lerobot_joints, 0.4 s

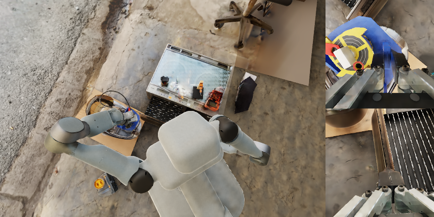R joints -111 61 7 122 2 -26 2, 198 -75 170, 55 36 -75, 55 -84 -1, 0. L joints 122 61 -46 -115 -61 12 18, 336 167 280, -3 -19 -98, -98 18 -1, 10. Camera 23 89 1531, 23 -13 -96, -49 -87 0
{"right_j1.pos": -110.7, "right_j2.pos": 60.9, "right_j3.pos": 7.3, "right_j4.pos": 122.2, "right_j5.pos": 2.4, "right_j6.pos": -25.7, "right_j7.pos": 2.3, "right_grip.pos": 0, "left_j1.pos": 121.6, "left_j2.pos": 60.9, "left_j3.pos": -45.6, "left_j4.pos": -114.9, "left_j5.pos": -61.0, "left_j6.pos": 11.6, "left_j7.pos": 17.9, "left_grip.pos": 10}

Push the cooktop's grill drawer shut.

{"right_j1.pos": -110.2, "right_j2.pos": 66.5, "right_j3.pos": 10.7, "right_j4.pos": 121.7, "right_j5.pos": 5.2, "right_j6.pos": -27.4, "right_j7.pos": 6.7, "right_grip.pos": 0, "left_j1.pos": 121.2, "left_j2.pos": 57.0, "left_j3.pos": -39.8, "left_j4.pos": -112.0, "left_j5.pos": -55.5, "left_j6.pos": 6.5, "left_j7.pos": 19.3, "left_grip.pos": 0}
